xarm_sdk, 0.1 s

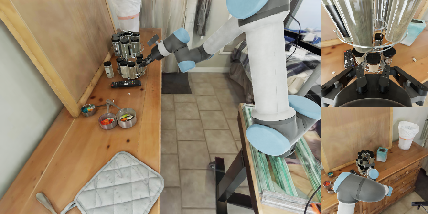R 680 -291 88, 77 -9 -63, -11 -99 0, 50. Camera 381 499 520, 18 -71 -68, -97 -23 -1
arm.set_servo_cartesian([679.7, -290.8, 87.8, -179.8, -51.2, -6.6])
arm.set_gripper_position(501)

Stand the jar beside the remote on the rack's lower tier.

arm.set_servo_cartesian([668.7, -289.7, 96.0, -179.7, -51.2, -6.6])
arm.set_gripper_position(552)
